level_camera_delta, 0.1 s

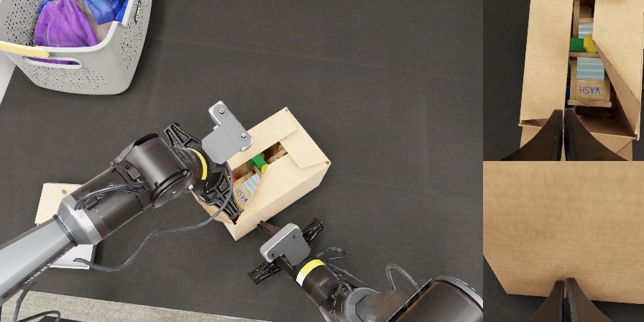R 43 813 177, -54 51 68, 78 0 62, 0. L -36 638 235, 26 90 34, 61 12 -78, 0. Camera 854, 0 93 36, 100 0 0

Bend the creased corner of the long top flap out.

R499498501501500501500 L501492504503502499501
